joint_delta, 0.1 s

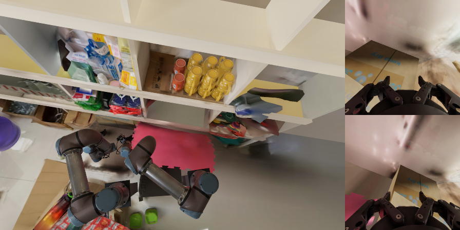R joints 137 1 76 -199 -119 28, 491 246 341, 67 0 -74, -14 98 -13, 87. L joints 109 9 87 -225 -108 7, 576 524 296, 69 -11 -72, -3 98 -17, 88. Camera 76 -3 1923, 34 -12 -93, -14 -99 7

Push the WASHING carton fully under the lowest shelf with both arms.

R501497504498500500501 L500500503499500500499
